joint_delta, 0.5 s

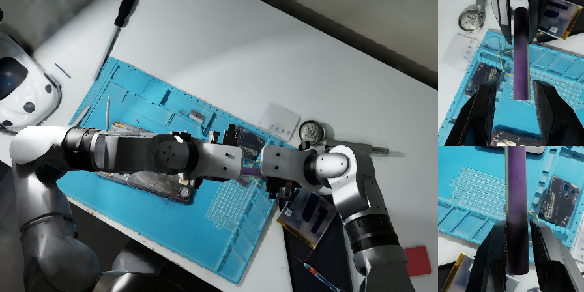R joints -88 -45 90 24 45 0 64, 283 -28 101, -23 55 -81, 93 37 -1, 18. L joints -57 59 -38 -34 -67 67 -7, 261 30 132, 33 -57 -75, -92 -37 -12, 29. Camera 153 0 861, 17 9 -98, 49 -87 0

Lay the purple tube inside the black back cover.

R500500500500500500500482 L487512514490481510494501
